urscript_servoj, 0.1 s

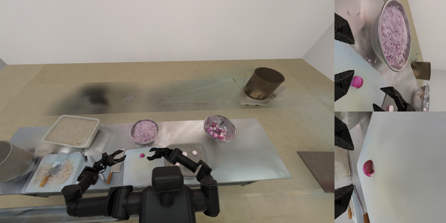R joints -34 -17 58 -90 151 -36 -23, 418 170 90, 16 81 -56, -94 29 15, 65. L joints 0 81 -43 -80 64 -32 -40, 415 384 148, 59 -70 -41, -77 -64 0, 50. Camera -40 3 1346, 62 -3 -78, -5 -100 1
servoj([-0.6012, -0.2986, 1.0131, -1.5625, 2.6301, -0.6353, -0.4000]) # right
rq_move(81) # right
servoj([-0.0022, 1.4150, -0.7552, -1.3976, 1.1112, -0.5569, -0.6895]) # left
rq_move(121) # left

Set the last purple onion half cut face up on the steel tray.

servoj([-0.7178, -0.2078, 1.1563, -1.4927, 2.7070, -0.6567, -0.3635]) # right
rq_move(78) # right
servoj([-0.0175, 1.3965, -0.7462, -1.3522, 1.1214, -0.5559, -0.7298]) # left
rq_move(120) # left
